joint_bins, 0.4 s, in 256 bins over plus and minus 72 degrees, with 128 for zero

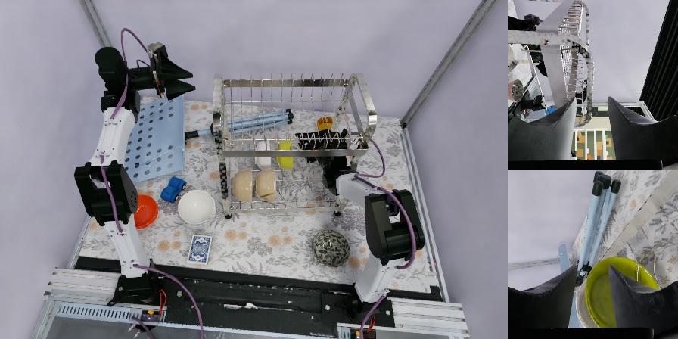R joints 15 108 62 26 -1 74, 510 -123 142, 90 27 -34, -24 -35 -91, 42. L joints 10 116 110 21 84 -108, 462 213 413, 28 -96 3, 3 4 100, 37. Camera -123 6 954, 52 2 -85, 8 -100 2

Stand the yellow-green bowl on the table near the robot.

131 134 134 129 131 129 125 128 128 128 127 128 128 111
